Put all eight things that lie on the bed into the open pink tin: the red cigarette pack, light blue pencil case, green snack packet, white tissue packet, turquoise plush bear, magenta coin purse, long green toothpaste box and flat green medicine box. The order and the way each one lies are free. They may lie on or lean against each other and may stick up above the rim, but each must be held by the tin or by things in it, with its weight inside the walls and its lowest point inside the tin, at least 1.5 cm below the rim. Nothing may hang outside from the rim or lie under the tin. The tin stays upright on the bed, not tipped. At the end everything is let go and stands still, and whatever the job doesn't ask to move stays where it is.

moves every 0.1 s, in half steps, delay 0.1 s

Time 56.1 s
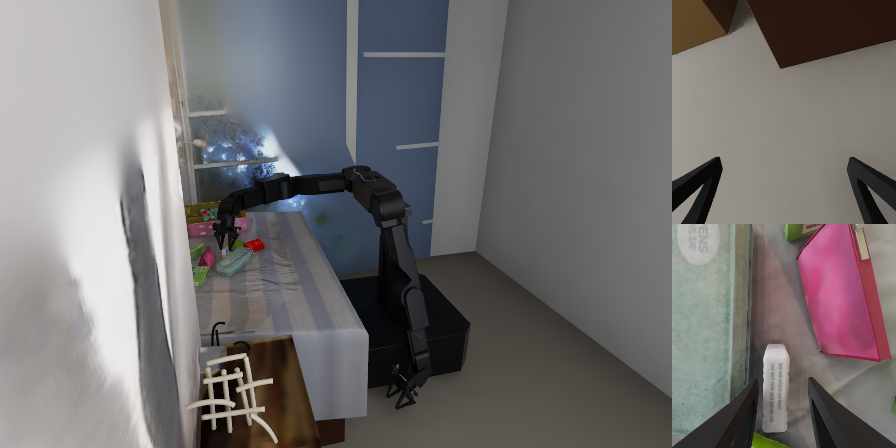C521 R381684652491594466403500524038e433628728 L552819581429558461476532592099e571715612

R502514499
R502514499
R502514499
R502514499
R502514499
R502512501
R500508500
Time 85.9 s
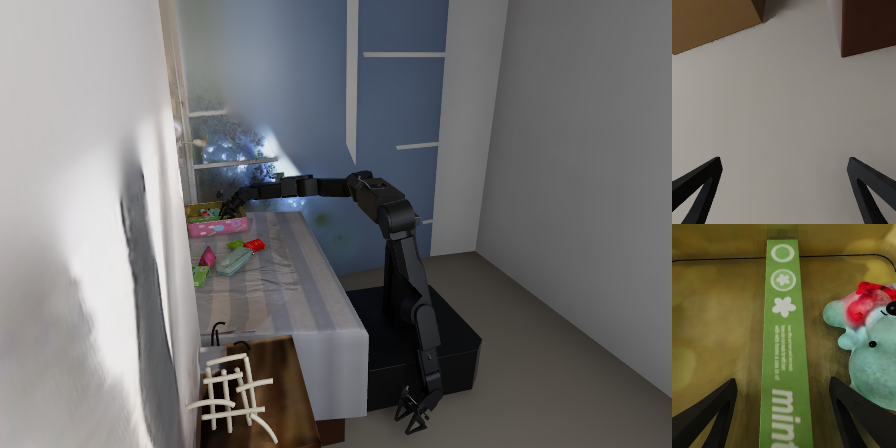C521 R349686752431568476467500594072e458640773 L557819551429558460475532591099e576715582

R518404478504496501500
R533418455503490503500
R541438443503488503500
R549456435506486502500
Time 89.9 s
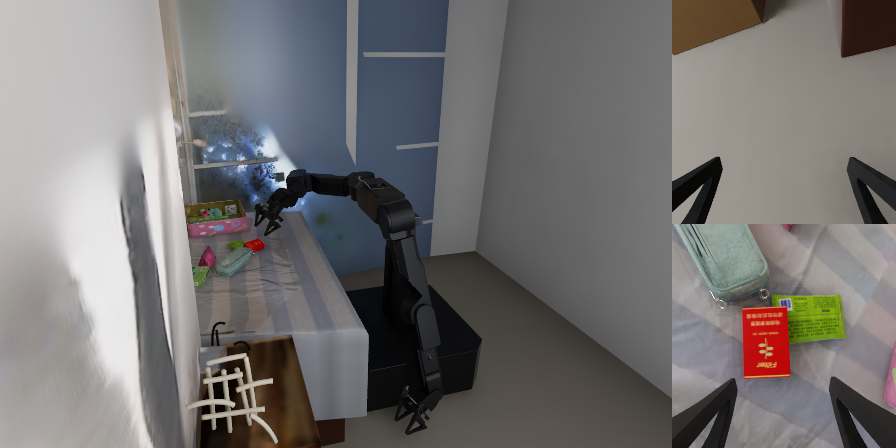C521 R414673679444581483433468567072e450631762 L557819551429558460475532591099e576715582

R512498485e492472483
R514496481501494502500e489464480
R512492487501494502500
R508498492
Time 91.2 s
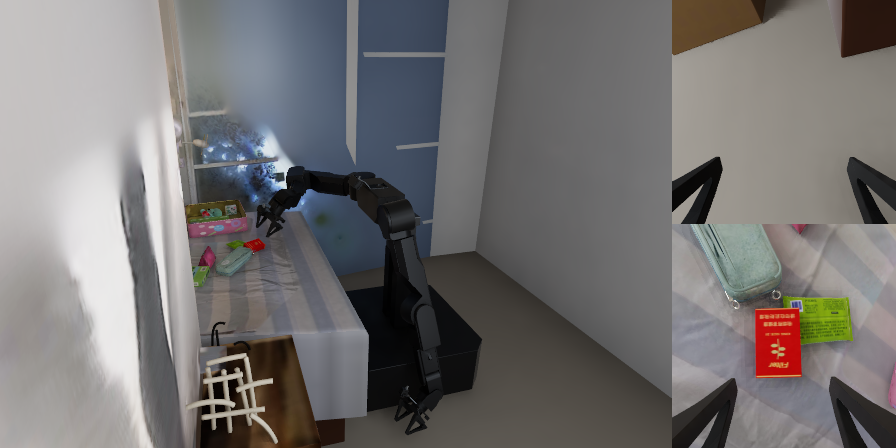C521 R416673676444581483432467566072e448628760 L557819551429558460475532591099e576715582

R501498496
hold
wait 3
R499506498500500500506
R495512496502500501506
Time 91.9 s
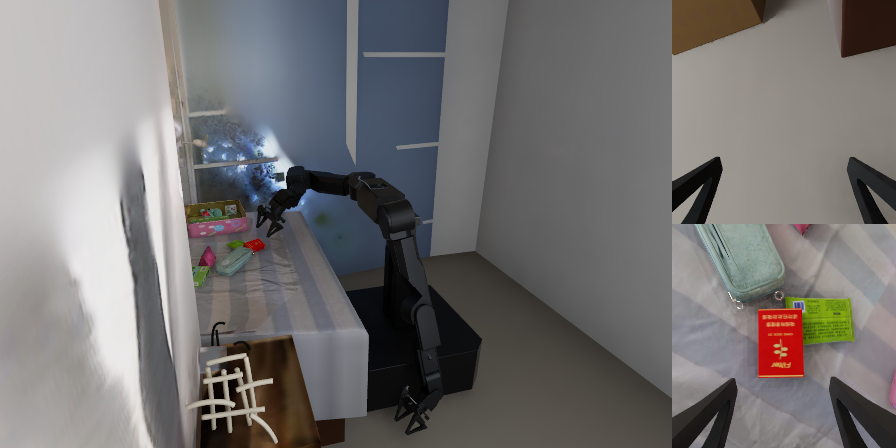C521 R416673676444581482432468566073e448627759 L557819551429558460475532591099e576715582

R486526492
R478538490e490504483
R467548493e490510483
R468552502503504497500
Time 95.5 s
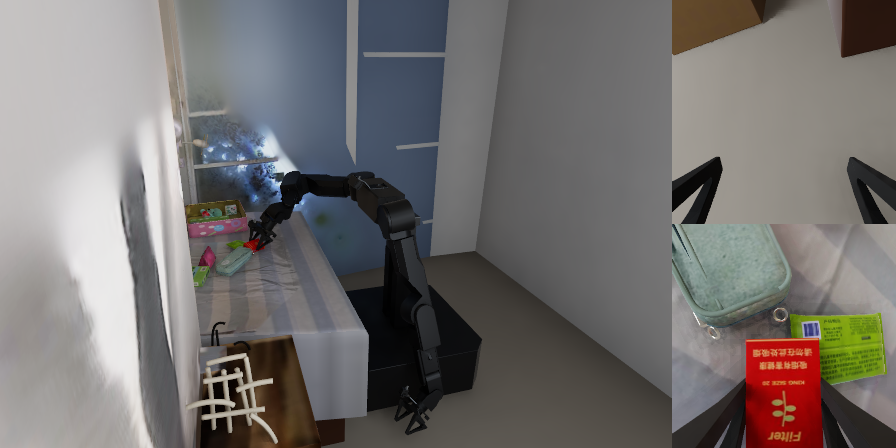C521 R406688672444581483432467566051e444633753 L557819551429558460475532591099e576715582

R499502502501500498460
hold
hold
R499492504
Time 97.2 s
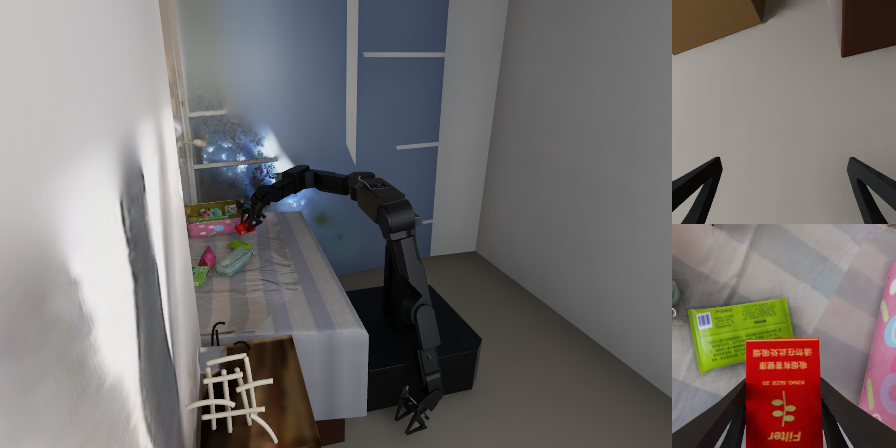C521 R393675692449584483438477575051e454628768 L557819551429558460475532591099e576715582

R463476560494514498490
R463472558494514500490
R462466554490512497490
R452458568488518499490
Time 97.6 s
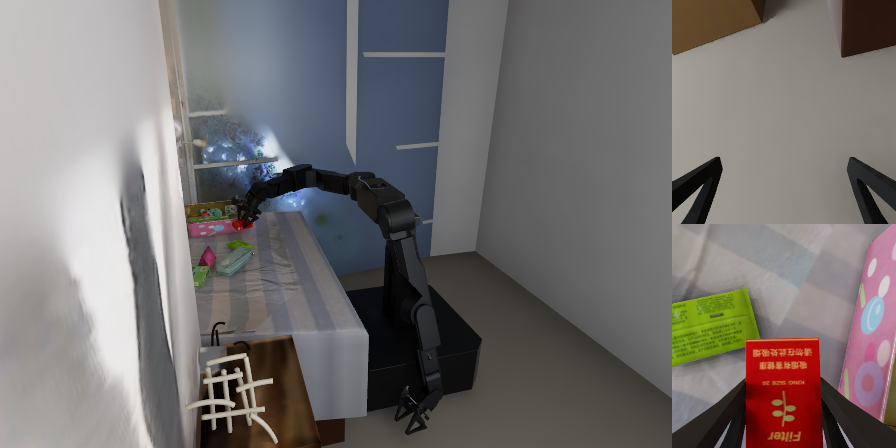C521 R388674702452586484442482580051e457627772 L557819551429558460475532591099e576715582

R461462560491516502490
R464464556492514500490
R464464555490512499490
R451458572489516501490e513502514
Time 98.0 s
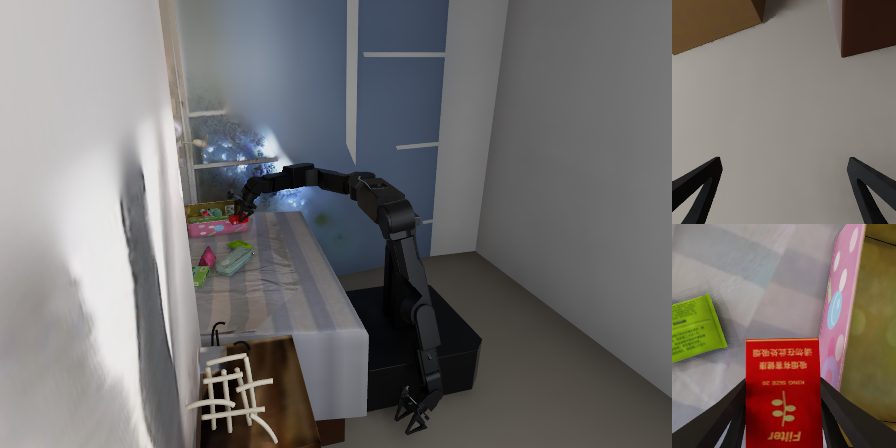C521 R382672711453587484447487584051e459626774 L557819551429558460475532591099e576715582

R465464559491514502490e511502511
R465478559492516500490
R467498561493512496490
R457496575491516495490
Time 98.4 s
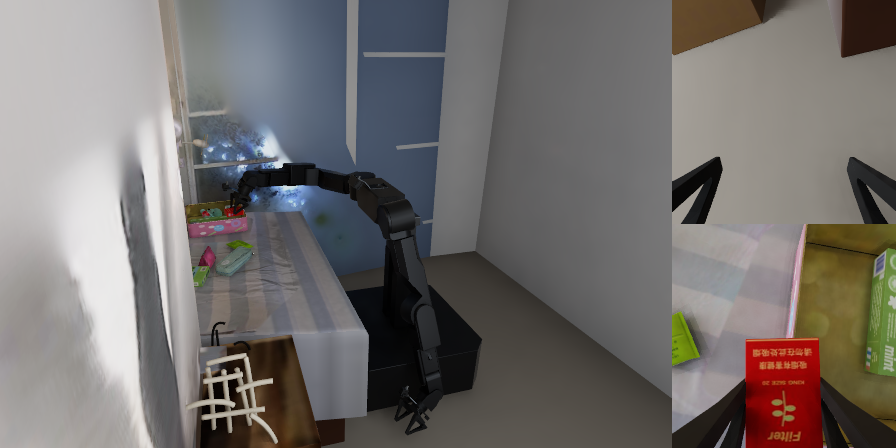C521 R374666721452586483453492588051e461626776 L557819551429558460475532591099e576715582

R468492556492514498490
R473510546492512500490
R474528543492510500490
R470548556493514496490
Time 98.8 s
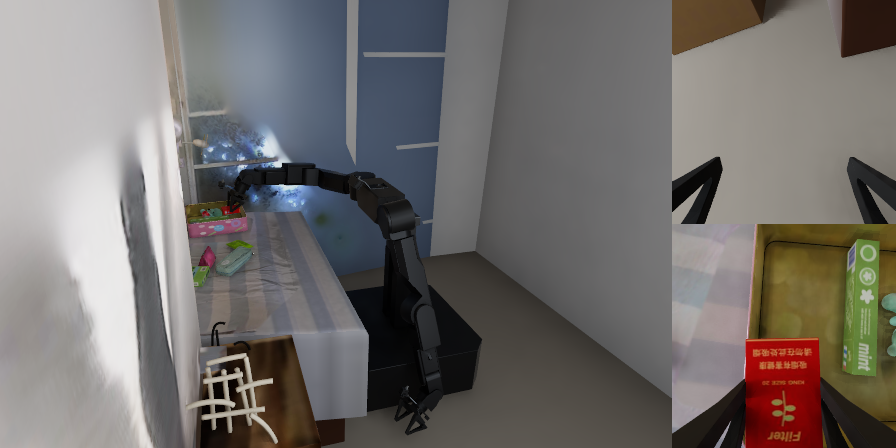C521 R368668731452586482459496591051e461627776 L557819551429558460475532591099e576715582

R478560544493510496490
R487560525495506496490
R496556507
R496536499e497524497
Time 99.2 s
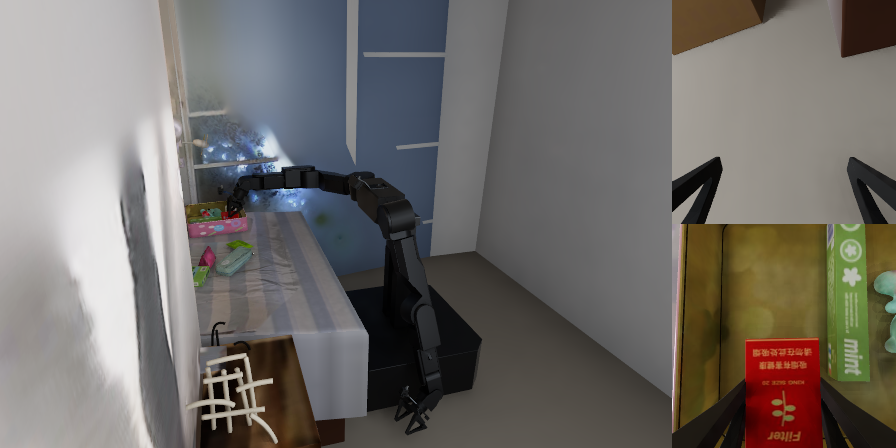C521 R364678739452586483465499593051e460630776 L557819551429558460475532591099e576715582

R499528498e499522498
R499524498
R499520498
R496518499
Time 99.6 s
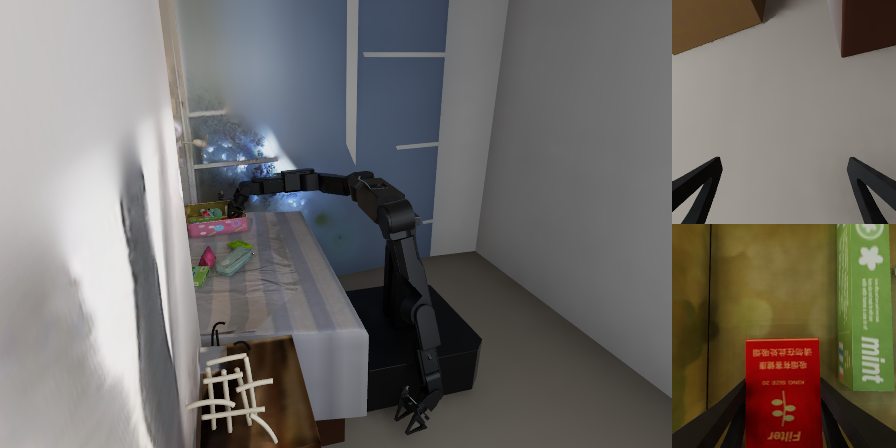C521 R365685739454587482465500593051e460633775 L557819551429558460475532591099e576715582

R496516499
R498510499
R499510498
R499512498
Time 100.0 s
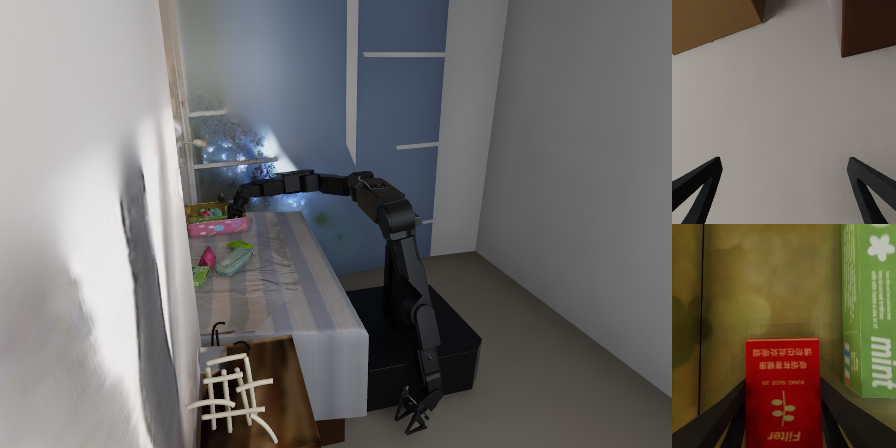C521 R364687739453587482465501594051e459635775 L557819551429558460475532591099e576715582

R499516498
R498512499
R498506499
hold
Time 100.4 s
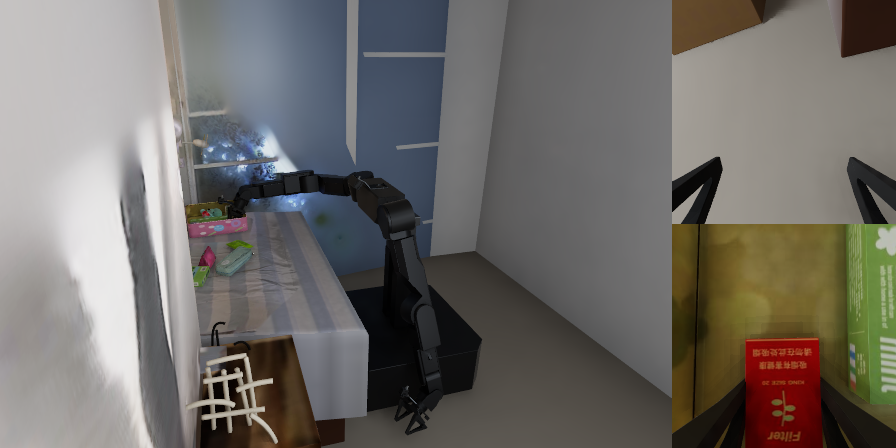C521 R364689739453587482465501593051e459635774 L557819551429558460475532591099e576715582

hold
hold
R500500500499502502516
R501500498500502500517
R502502499500500500515
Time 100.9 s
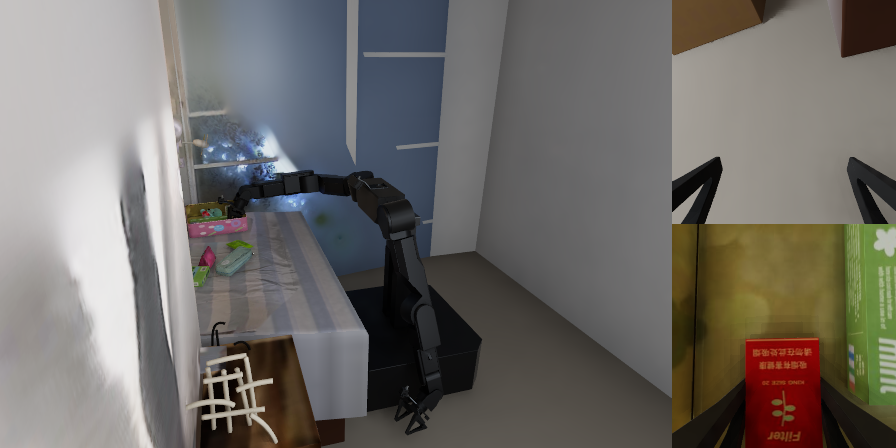C521 R364689739453586482465501594051e459635774 L557819551429558460475532591099e576715582

R501500498
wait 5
R501492498
R501482498
R501462498
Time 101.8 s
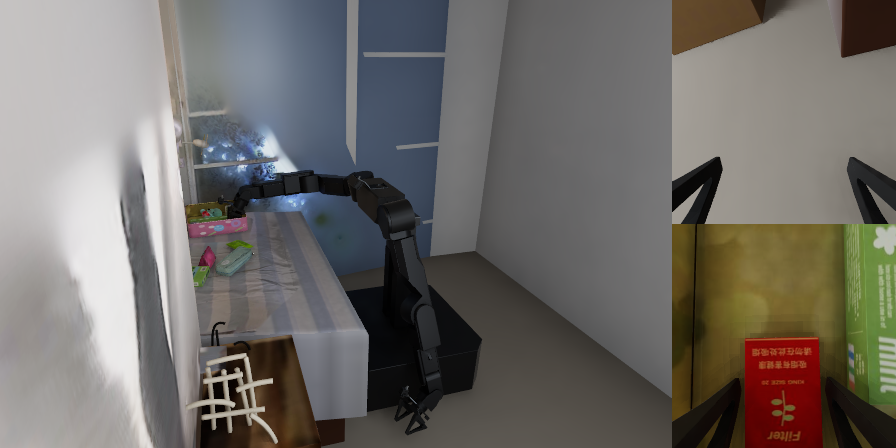C521 R364690739453587482465501594066e459635774 L557819551429558460475532591099e576715582

R499444498
R496418491499494504500
R496406491498490506500
R500412484501480504500
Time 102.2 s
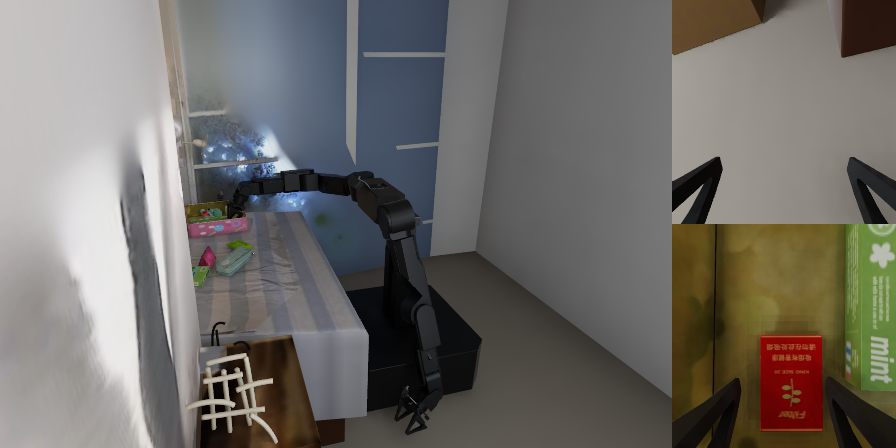C521 R365684738456588482463500593066e459633775 L557819551429558460475532591099e576715582

R506426479502470501500
R508442471502466501500
R507452467502468501500
R511468453502466499500
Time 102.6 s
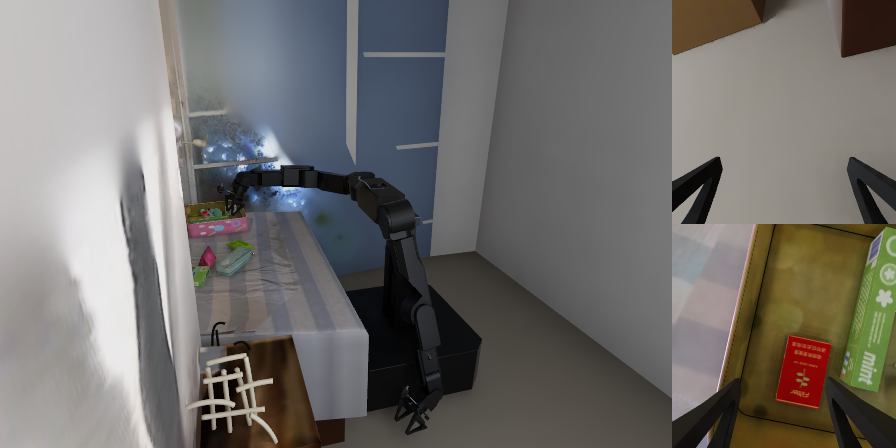C521 R368672732462589475442498582066e459629774 L557819551429558460475532591099e576715582

R512474449502464501500
R513482452502464501500
R514490456502466499500
R512494458502466499500
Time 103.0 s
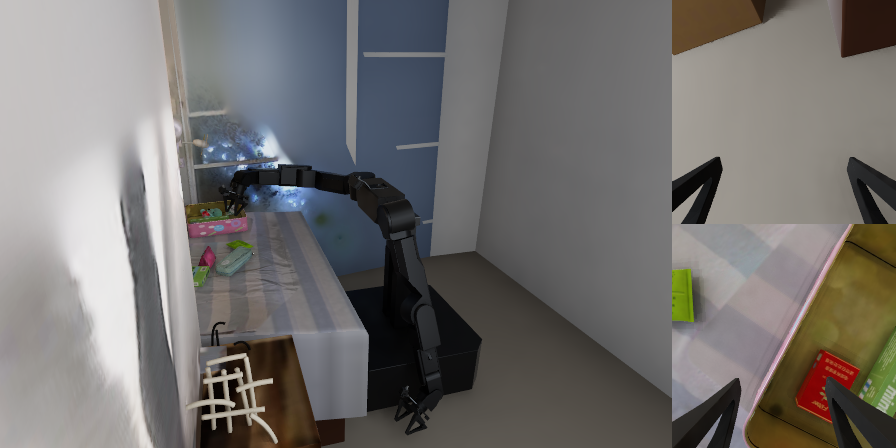C521 R372669723470590469422496563066e456627771 L557819551429558460475532591099e576715582

R510498455504466499500
R509498459504466499500
R509498459504466501500
R509498459504468501500
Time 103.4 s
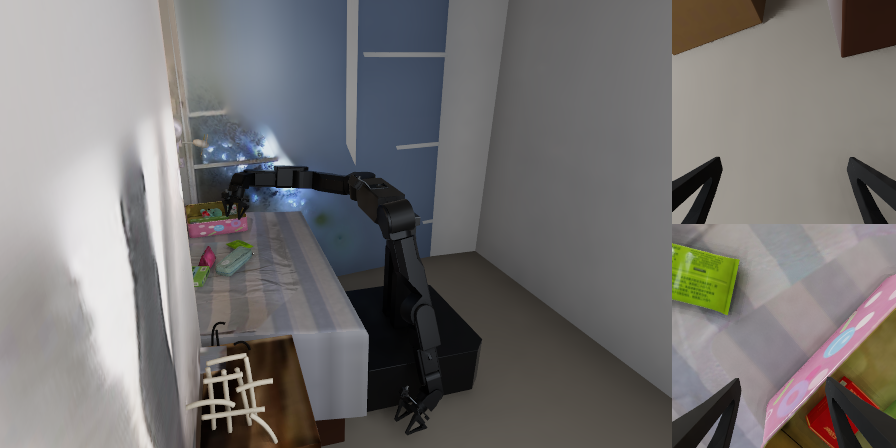C521 R376671715480592466409495542066e453627766 L557819551429558460475532591099e576715582

R511500461504466501500
R509500459503464503500
R507500458505466504500e478478459
R509500461505468504500e479476457
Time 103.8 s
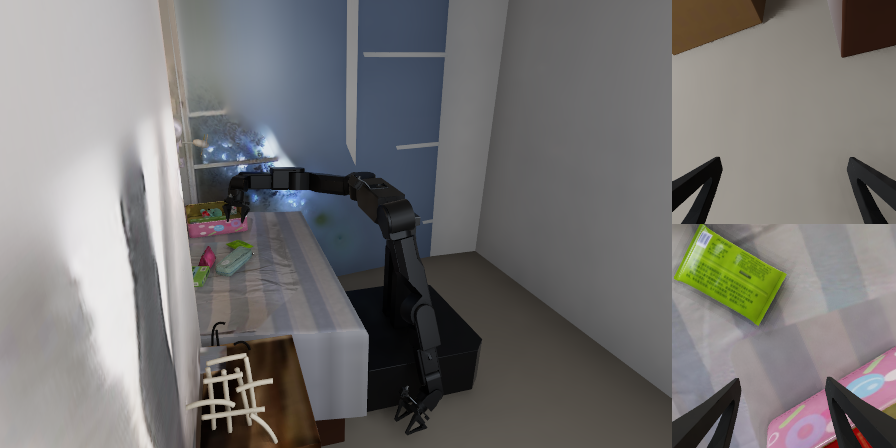C521 R380674705490593464401495513066e448627758 L557819551429558460475532591099e576715582

R508498463509466505500
R509500459507466504500
R510502455505466505500
R511502453503466505500
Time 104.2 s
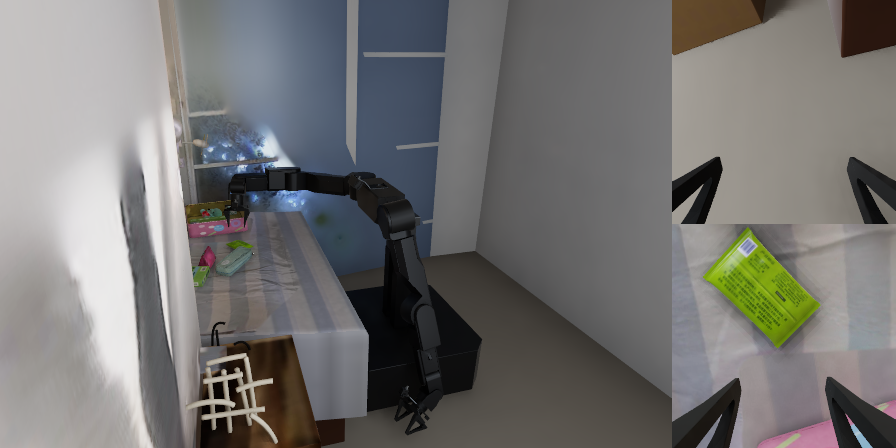C521 R384676697498595468401493486066e444625750 L557819551429558460475532591099e576715582

R511502453501468504500
R505504468501482502500
R508508471498486499500
R508508479500484500500
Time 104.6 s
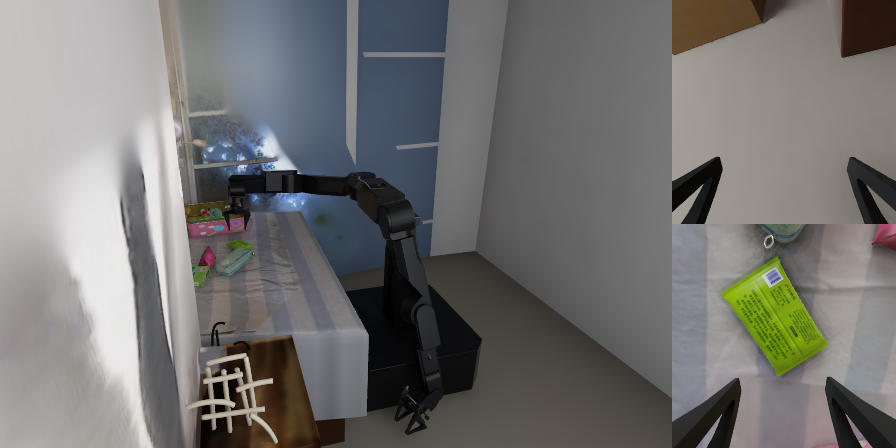C521 R386677689501596471406490466066e441627743 L557819551429558460475532591099e576715582

R506508477499486502500
R506504479498490499500
R504498485500490500500e499470487
R501490490505490505500
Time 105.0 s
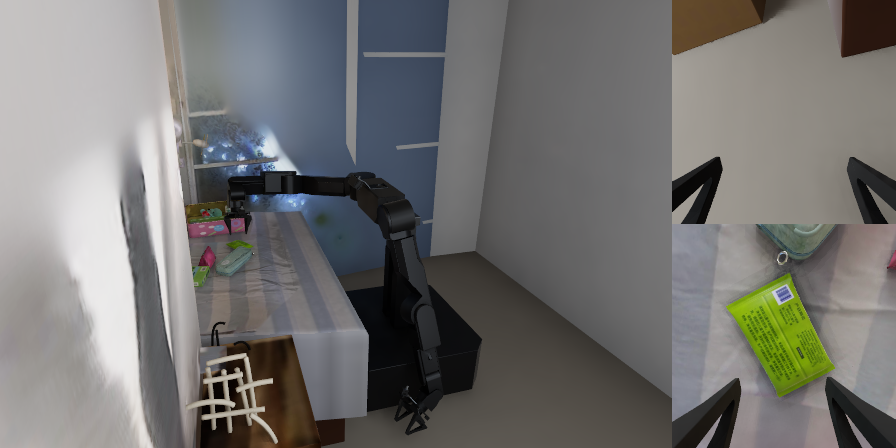C521 R388681686504595470409491459066e440627741 L557819551429558460475532591099e576715582

R504480478500488506500
R507488475499488504500
R505488481501490502500
R503488480501490504500
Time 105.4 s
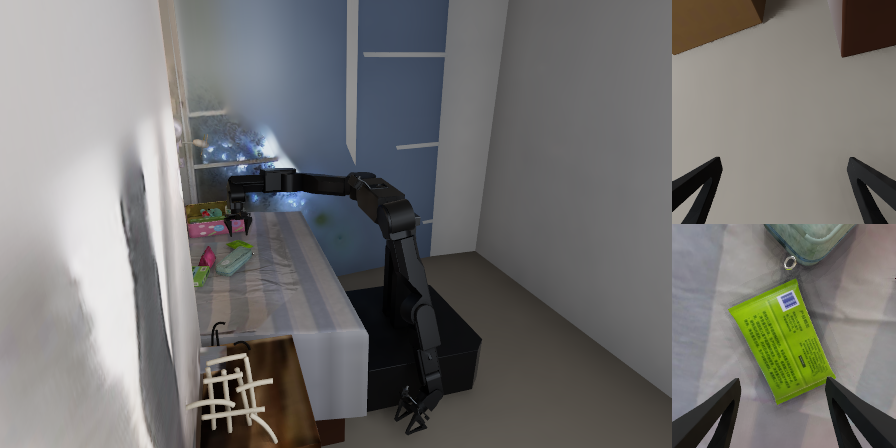C521 R389681684505596471412491454066e440623739 L557819551429558460475532591099e576715582

R501488488501494504500
R502488492
R500486494
R499486496
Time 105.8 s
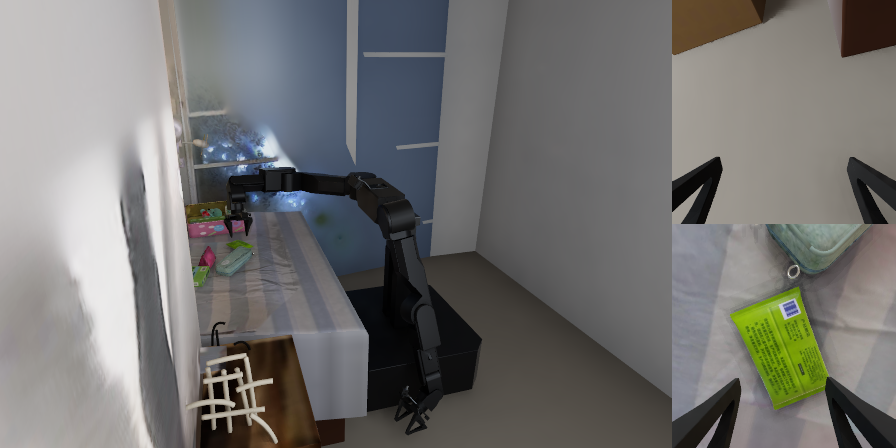C521 R389681683505596472413490451066e439622738 L557819551429558460475532591099e576715582

R499486496
R499486496
R499486498
R497486497
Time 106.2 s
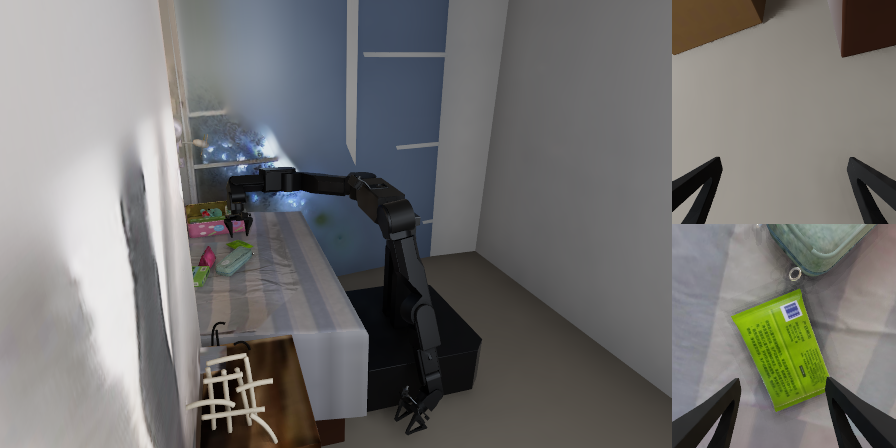C521 R390681682506596472414491451066e439622738 L557819551429558460475532591099e576715582

R497486497
R497486497
R497486497
R497486497
R497486497
R497492495503496503532
R498500493505496504532
R498512483515490506520
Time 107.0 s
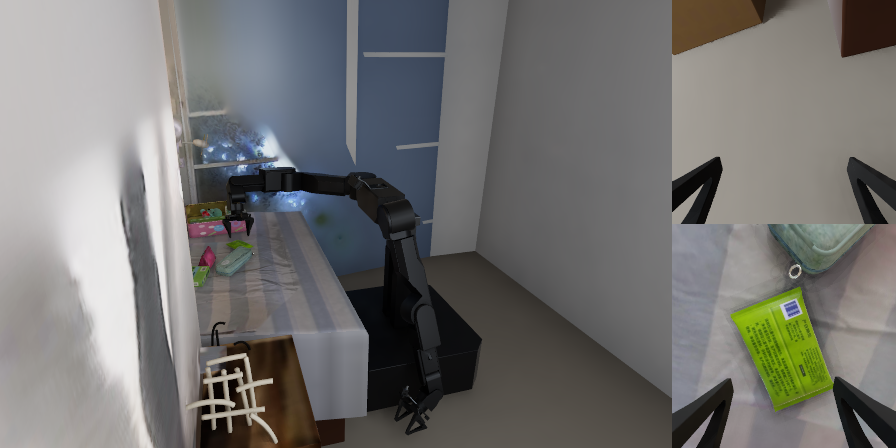C521 R389682683505596474414491450086e439622737 L557819551429558460475532591099e576715582

R502520478517486505500
R502516476515488506500
R504512485510492501500
R504510495505494497500
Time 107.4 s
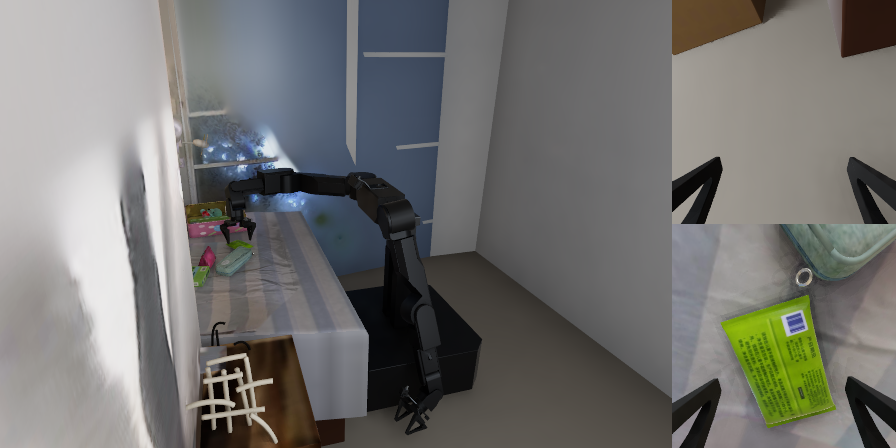C521 R390687679505599484418495443097e438622731 L557819551429558460475532591099e576715582

R493504502
R497502495e501476482
R497506497e502474484
R497504503
